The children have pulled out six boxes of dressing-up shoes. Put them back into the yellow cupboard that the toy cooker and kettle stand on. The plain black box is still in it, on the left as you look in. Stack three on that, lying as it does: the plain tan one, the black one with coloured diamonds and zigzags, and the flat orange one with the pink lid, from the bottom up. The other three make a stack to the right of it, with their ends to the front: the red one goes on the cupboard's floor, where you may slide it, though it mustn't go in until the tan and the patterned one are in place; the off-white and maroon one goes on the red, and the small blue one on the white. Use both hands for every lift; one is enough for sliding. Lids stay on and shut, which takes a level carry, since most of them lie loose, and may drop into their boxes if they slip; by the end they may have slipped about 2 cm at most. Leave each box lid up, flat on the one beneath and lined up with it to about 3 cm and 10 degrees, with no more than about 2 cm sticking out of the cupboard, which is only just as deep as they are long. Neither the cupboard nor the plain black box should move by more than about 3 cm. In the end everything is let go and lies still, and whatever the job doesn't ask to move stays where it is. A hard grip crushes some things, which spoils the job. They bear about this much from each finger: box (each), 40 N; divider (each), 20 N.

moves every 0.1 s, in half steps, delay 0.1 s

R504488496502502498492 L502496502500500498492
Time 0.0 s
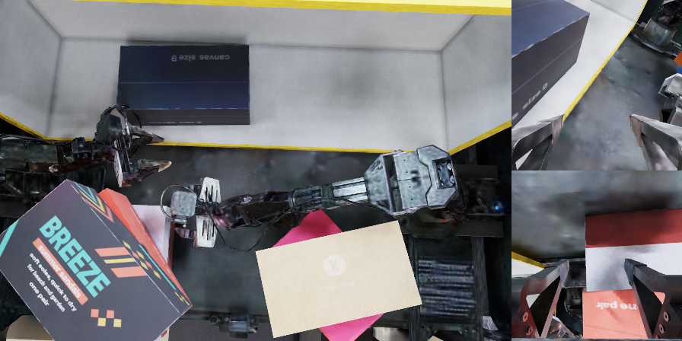C578 R453726271423563503492495400062 L450713307589541520466531589063

R509474491502502498492 L504494502500498498492
R520448480504504498488 L508488503498498496487
R525418468506502500492 L512484503496498496491
R519424463506500502500 L514482501496498496495
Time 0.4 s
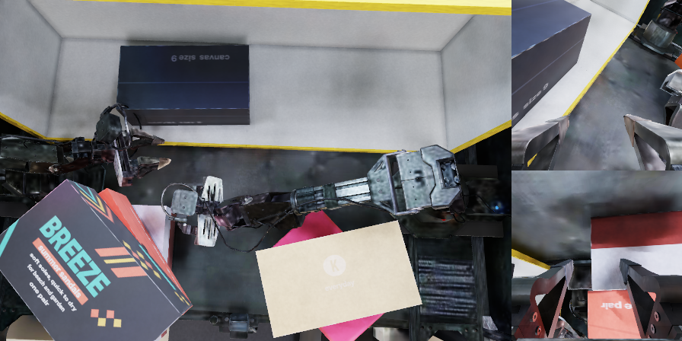C578 R456724272425566507488497401050 L450713307589541520465533588049

R525426462506500500491 L520476500496500496492
R531422464506502500492 L522476498494500498492
R535408461506502500495 L524474496494500498495
R523428468 L518480497
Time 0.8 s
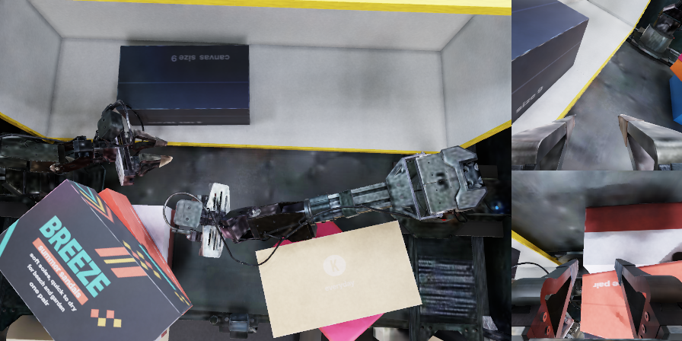C578 R461714267427567511486502401040 L452711307589541519465537586040

R525430466504500502492 L523478494496502500492
R533424465504500502492 L527476488494504502492
R542412457506500502495 L529474486494506502495
R529432462 L523480490496506500500
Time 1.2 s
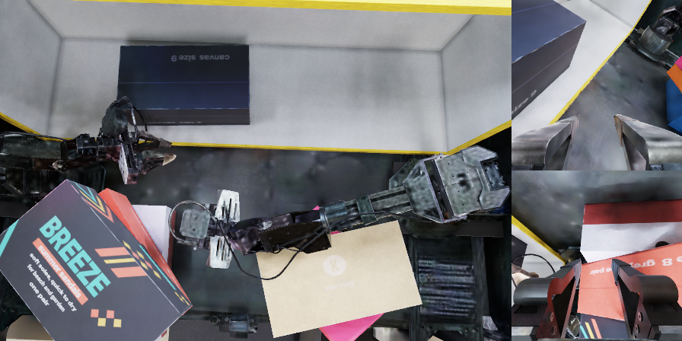C578 R467705263429569514485505401033 L455709306589542518464540584032

R531436464504498502492 L523480486496506502492
R539434463504498500492 L528476482496508502492
R550424456504498500500 L532472481494508503495
R535438463 L523478486496506502500
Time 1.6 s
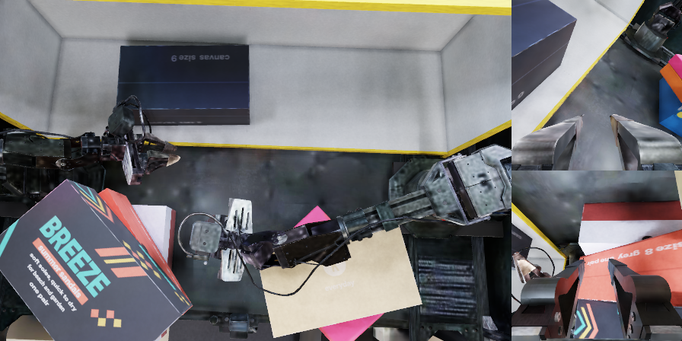C578 R474698258431570517485508402025 L458707304588545514465542584024

R539444465504498502492 L523478484496506502492
R549446464504498500492 L528474480494506502492
R562440457506496498495 L532472477492508503495
R545454464 L524476482494506502500
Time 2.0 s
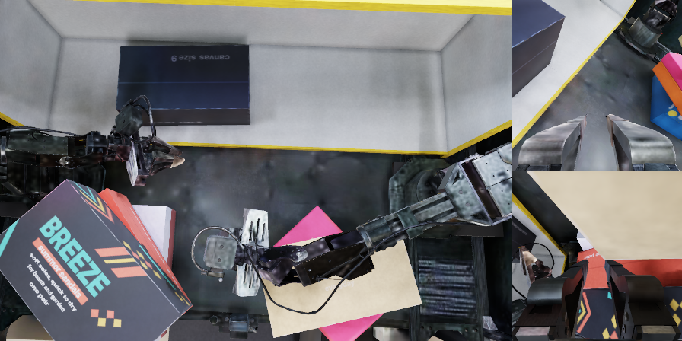C578 R482690253432571518485511402017 L461705301587548509467545583017

R547462468504496498493 L524476482494506502493
R557464469504496498493 L526474478494506502493
R569462462506496497500 L530470474492508503500
R551474470504496498500 L524476480496506502500
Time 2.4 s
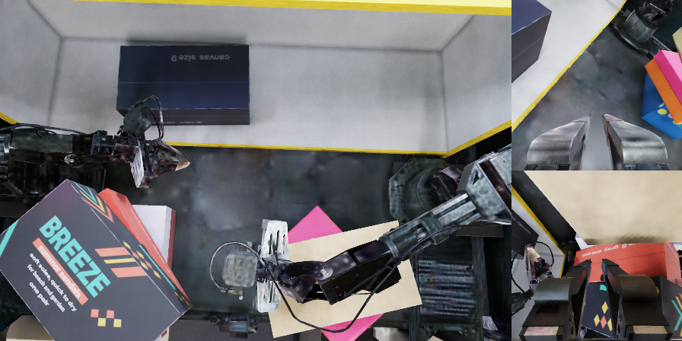C578 R491684248434573519487514402010 L465703298586552504468548582009

R552480472506496497500 L524476480496506502500
R562480473506496497500 L526472476496508502500
R575476464506494495500 L528470472496508504500
R553480470504494496500 L522474480496506502500
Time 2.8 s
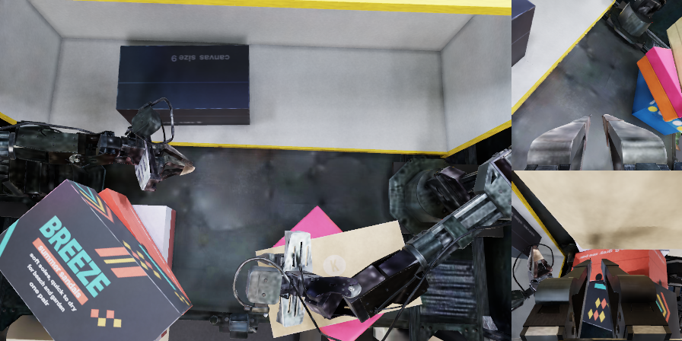C578 R501681243436574520489517402009 L468701294584555499468550581009

R554486476506496497491 L524476478498508502491
R564488477506496497491 L526472476496508502490
R577486466508492495500 L529468468496510504500
R554488472506492498500 L522472476496506500500
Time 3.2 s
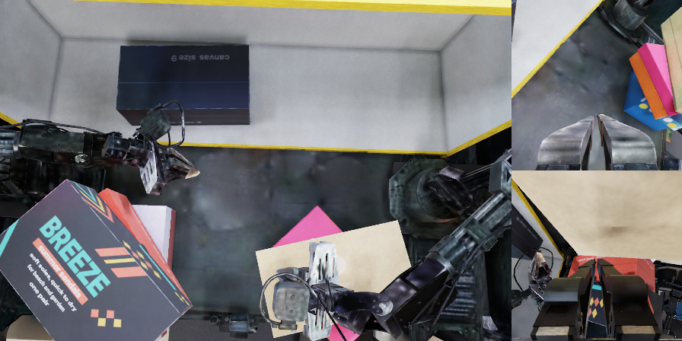C578 R512679239438576521492520402000 L471699291582558495469551580000

R554492478506494497500 L522474476496506502500
R564494479506494497500 L526472474496508502500
R577494470506492495500 L529468466496510504500
R556494477506492497500 L522472476498508502500
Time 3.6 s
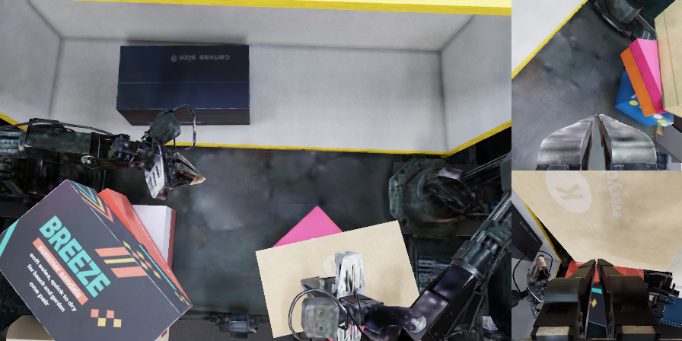C578 R523678235440577521497523403000 L474697287579560490470553579000

R554498478506492497500 L520472474498508502500
R564500479506492495500 L524470472498508502500
R579502470506490495500 L527468464498508504500
R556500477506492497500 L520474474498506502500
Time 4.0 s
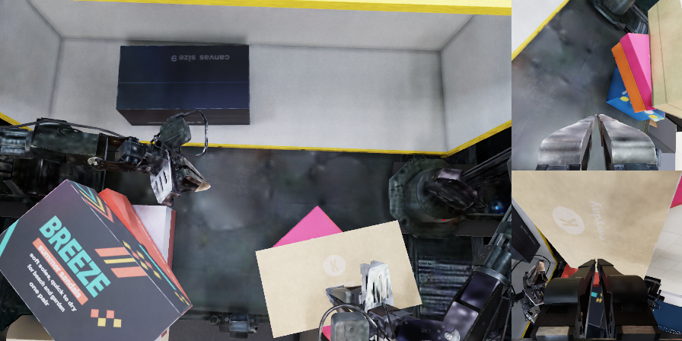C578 R534677231441579520502526403000 L477695282576563485471554579000

R556504481506492497500 L520472472500508500500
R566506481506490495500 L525470470500508502500
R580508474507486493500 L527470462500510504500
R558506481506490495500 L518474471500506500500
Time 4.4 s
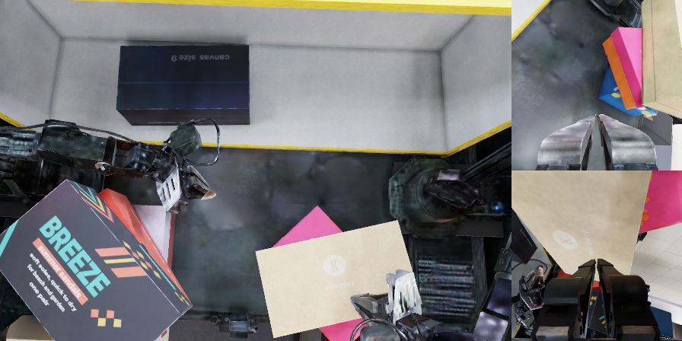C578 R545677228443580519508529405000 L481693278573566482471553580000

R555508486508492497500 L518472471500506500500
R565512487510492495500 L523470466500508502500
R582512483510486495500 L528468458502510504500
R557510487508490497500 L521472470502506500500
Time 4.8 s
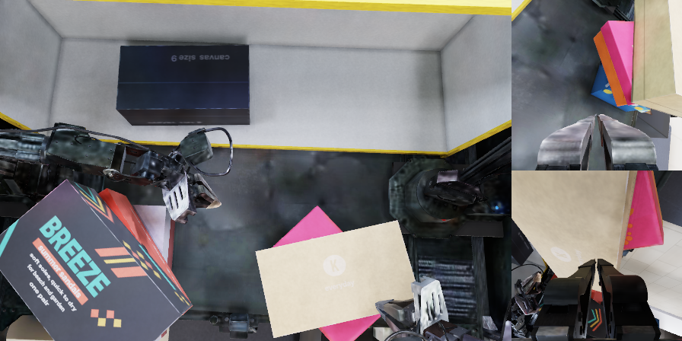C578 R556679225445581519514532406000 L484691273569569479472552580000

R556514497510490497500 L521474466502506500500
R564520503514490497500 L526474456504508502500
R580522503516488495500 L529474446504508502500
R558516501512490497500 L519474459502508500500
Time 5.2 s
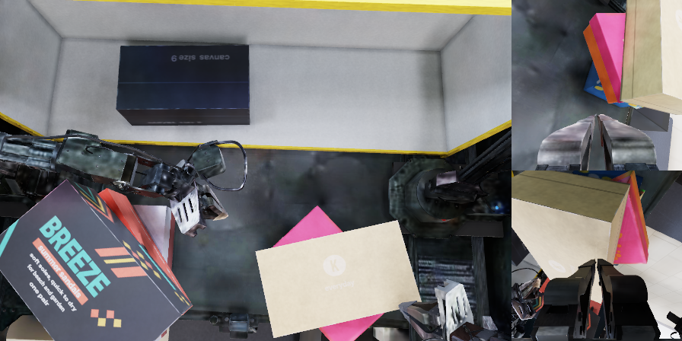C578 R567681224446582520521537409000 L487690266565573478472550582000

R547520516518492501500 L522478452504508498500
R546528532524494506500 L529482438506506498500
R553532538527492508500 L531484420508508501500
R539532543529494512500 L527486414508510499500
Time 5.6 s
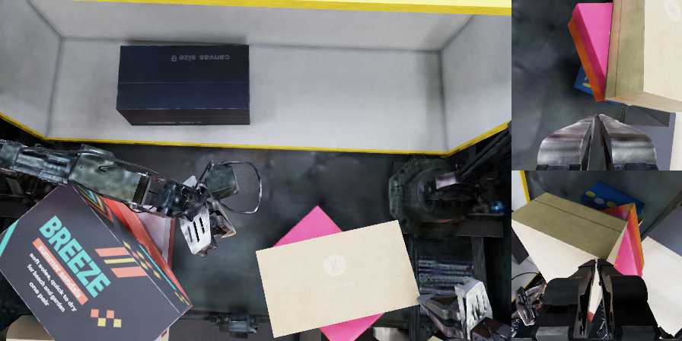C578 R576685228445580526525545415000 L491691257562575478472547584000

R524532550529498514500 L527488418508508495500
R512528553529500518500 L525490420506508495500
R507516535519498514500 L517484445505506492500
R500512528517498513500 L514482453503506492500
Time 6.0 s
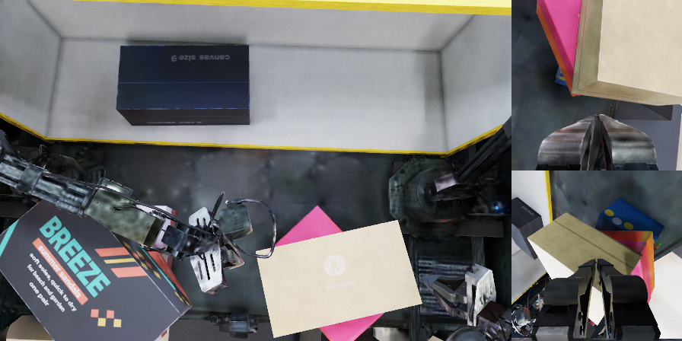C578 R581690237440571537523559423000 L495694244560577479475543587000

R494512530515500513500 L514482455503504492500
R494512530515500513500 L512484451503504492500
R496510524515500513500 L508482452501506492500
R496508520513498511500 L509478461501506492500
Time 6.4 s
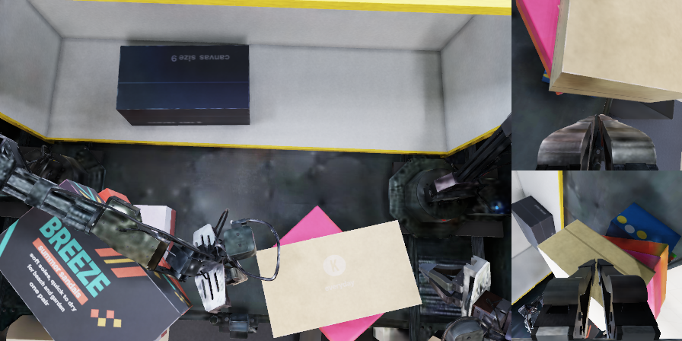C578 R580692242437565542519566427000 L496696236560578480477541588000

R497506516511498511500 L508478471501504492500
R497504508507500509500 L508474481499502492500
R496504504505500506500 L507476485499502492500
R494506505507498507500 L511476485499502492500
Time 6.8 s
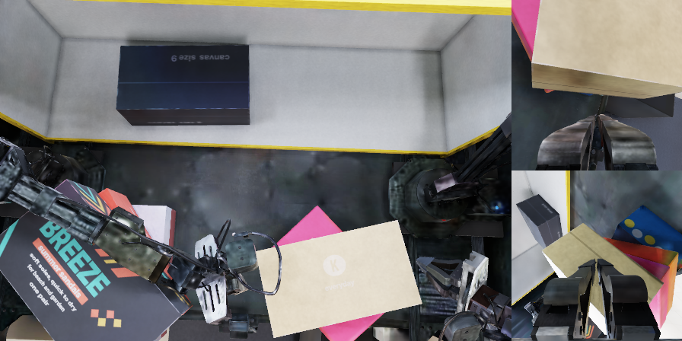C578 R580693245435561545517570430000 L497697233560578480478540589000

R490506505507498507500 L514478481499502492500
R488508505507500509500 L514478481499502492500
R488508505507500507500 L512478481499504492500
R492506503505500506500 L509474487499504492500
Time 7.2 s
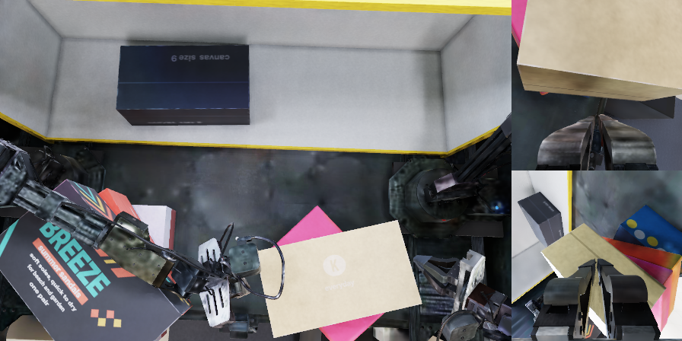C578 R579695246433559545517571432000 L498699231560577480478540589000

R494502502504500504500 L505470490497502492500
R496500500504500504500 L505468492497502494500
R496500500504500504500 L505468492498502494500
R496500500504502504500 L503470492498502494500
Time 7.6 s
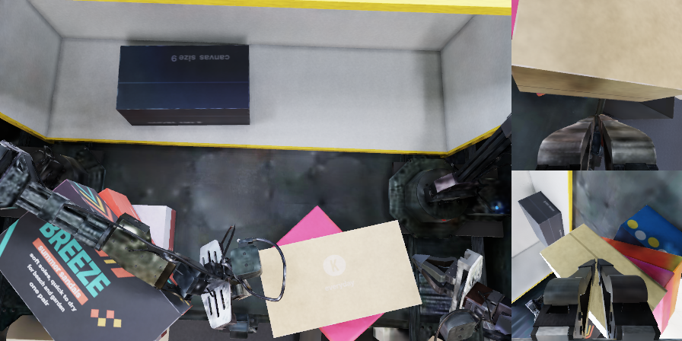C578 R579695246433559545516571432000 L499699230560577480479540589000

R496500500504500504500 L502470494498502494500
L500474494498502494500
L500476496498502494500
L500480498
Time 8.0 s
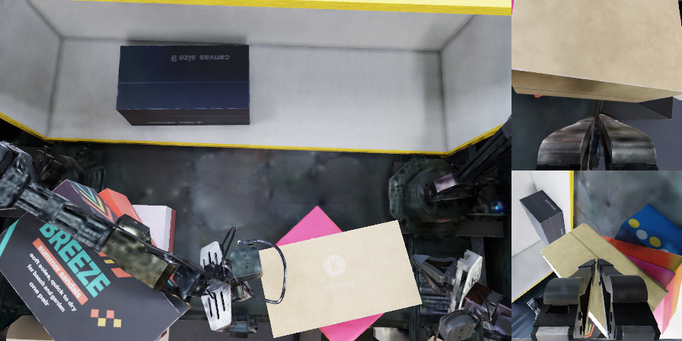C578 R578695246432557546516572433000 L499697229561576479480540589000

L502484500
L500490500
hold
hold
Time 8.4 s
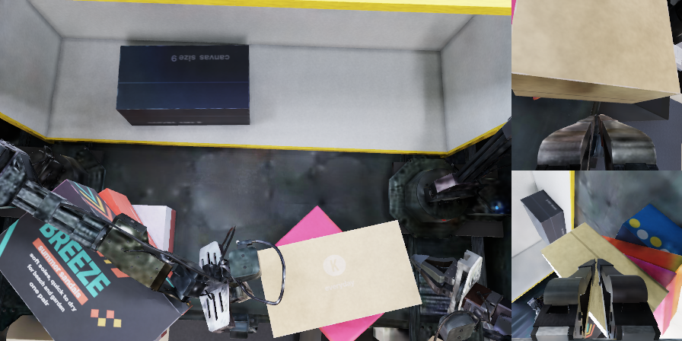C578 R578695246432557546515573433000 L499695229562575479481541589000

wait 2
R496500500 L506506500
R490500501 L510512503500498502500
R480500498 L522512506
R470500496 L532516507
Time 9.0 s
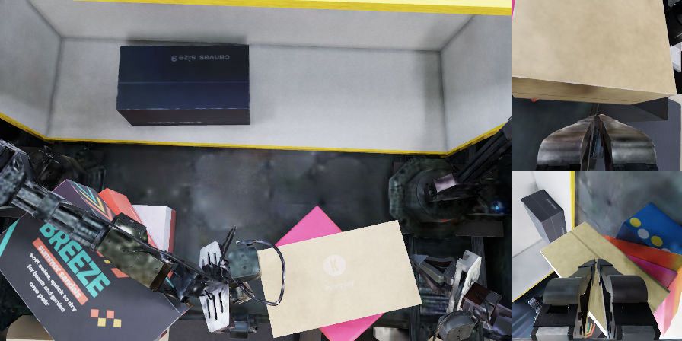C578 R577695246432556546515573433000 L500694229563575478482542589000

R472498496500500502500 L535516517
R476496494 L534514529502494502500
R485494493500498504500 L531512535502492502500
R485494493 L527512534502492500500
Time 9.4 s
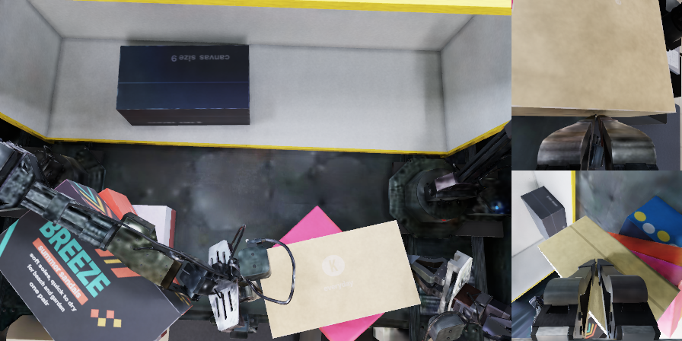C578 R573695246431555547514573433000 L504694230563574478482542589000

R487492493 L525512536502492500500
R485492493498498504500 L527508538502490498500
R485486493496498504500 L527496538502490498500
R487480493496498506500 L527484538502490498500
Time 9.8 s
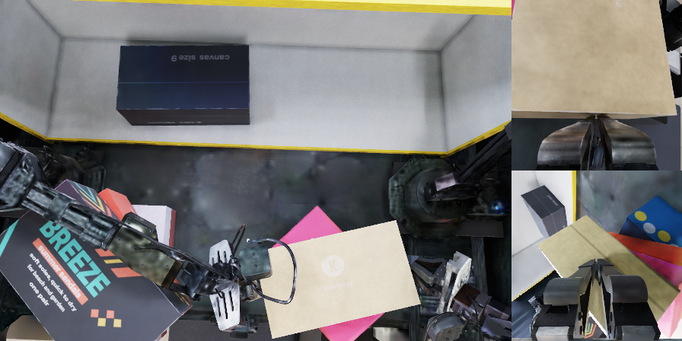C578 R573695246431555547514574434000 L504694230563574478482542589000

R484466495496500506500 L524468544502492498500
R484454495496502504500 L522456548502494496500
R480450496496506506500 L519456558500498496500
R478454500494510505500 L516454570498498496500
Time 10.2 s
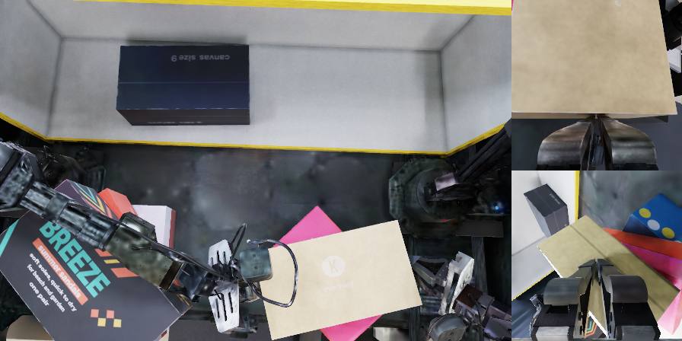C578 R572692246431555548514574434000 L504690230562575478484540590000

R478466500496510506500 L516464578498498496500
R478474500496510506500 L514476575498498496500
R478480498496508506500 L516490574498494498500
R482484499496506504500 L515502563498494500500
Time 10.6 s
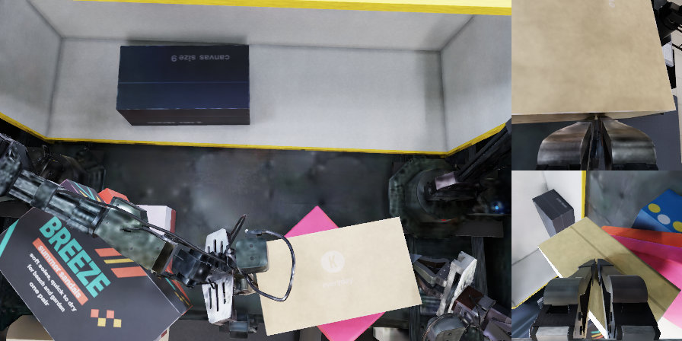C578 R571688247434555552509574433000 L502685234562574474490540591000

R486488499496506502500 L513510557498494500500
R488490499496506502500 L512512553500494500500
R488490497 L514510547500494500500
R490492495 L513508541500494500500
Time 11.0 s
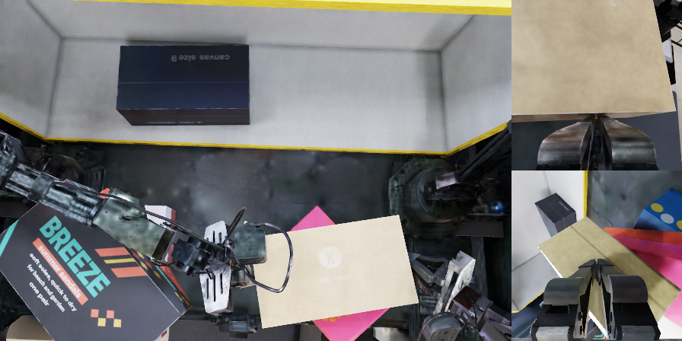C578 R570688247436555554507574433000 L501685236561574472492541591000

R494492496496502500500 L511512535498494500500
R494492496 L509512533498492500500
R496494498 L511506531498492500500
R496496496 L513504531500492500500
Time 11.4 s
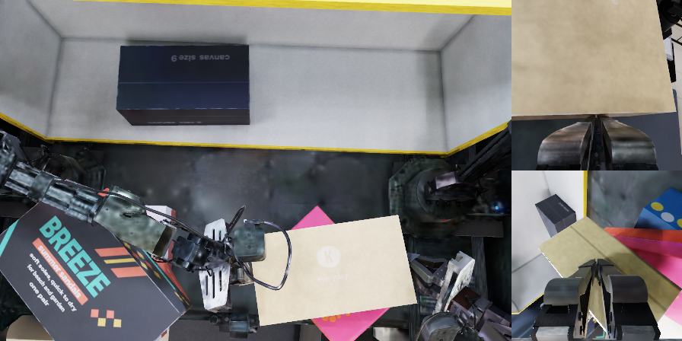C578 R570687247436555554507573433000 L500687237560574471493541591000

R496496496 L513502531500492500500
R496496496 L513502531500492500500
R496496498 L513502531500492500500
R496496498 L515502531500492500500
L514502529500492500500
L514502527500494500500
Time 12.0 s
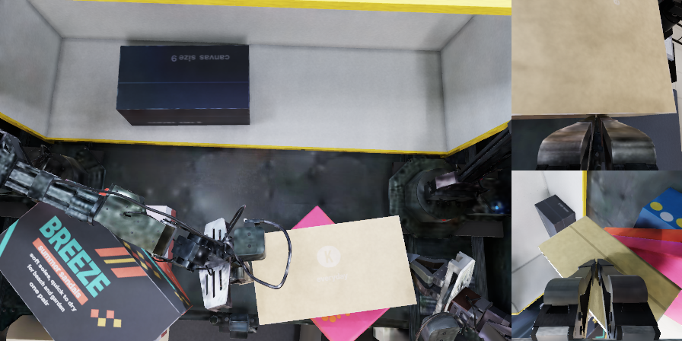C578 R570687247437556554507573432000 L500687237560575471493541591000

R496498500 L512500525500494500500
R496498500 L514500525500494500500
R496498500 L512500523500494500500
R496498500 L512500521
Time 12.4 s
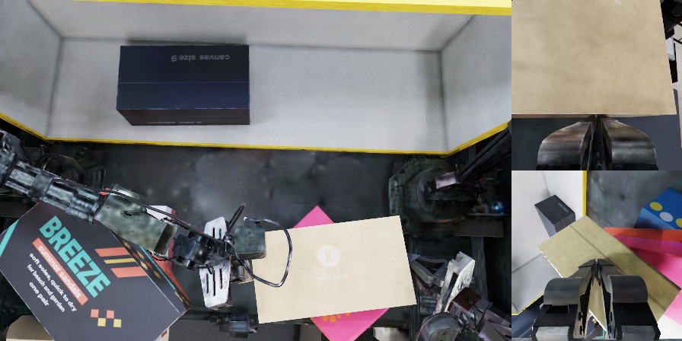C578 R570687247437556554507573432000 L500687238560575472492541591000

R496498500 L512500521498494498500
R496498500 L512500521498494498500
R496498500 L512500521
R496498500 L512500521
R496498500 L512500521
